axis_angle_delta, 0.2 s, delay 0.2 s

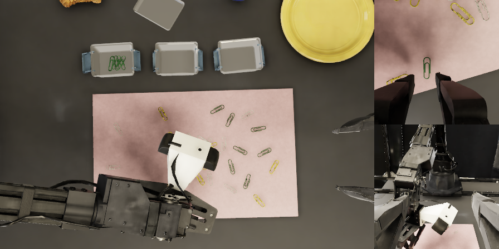R -3 -182 323, -2 100 8, 100 1 2, 62. L -83 39 36, 0 1 -100, -33 -94 -1, 20. Camera 3 -3 862, 7 2 -100, 0 -100 -2

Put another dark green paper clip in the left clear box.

right position: 0.0 0.0 0.0
left position: -0.7 0.2 -1.9; rotation: 0.45 0.00 -0.90 1.1; gripper: 2.2
